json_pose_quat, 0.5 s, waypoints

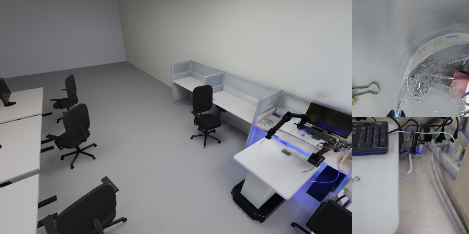R 239 -312 191, 94 -4 -34, -4 -100 0, 70. L 387 106 126, 16 4 -99, 10 -99 -3, 4. Camera -2172 -513 1573, 46 71 -54, 84 -55 0
{"right": {"position": [0.239, -0.312, 0.191], "rotation": [0.010, 0.817, -0.016, 0.576], "gripper": 0.070}, "left": {"position": [0.387, 0.106, 0.126], "rotation": [0.017, -0.995, -0.048, -0.082], "gripper": 0.004}}

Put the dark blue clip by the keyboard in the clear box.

{"right": {"position": [0.239, -0.313, 0.190]}, "left": {"position": [0.369, 0.118, 0.132], "rotation": [0.015, -0.995, -0.047, -0.089], "gripper": 0.020}}
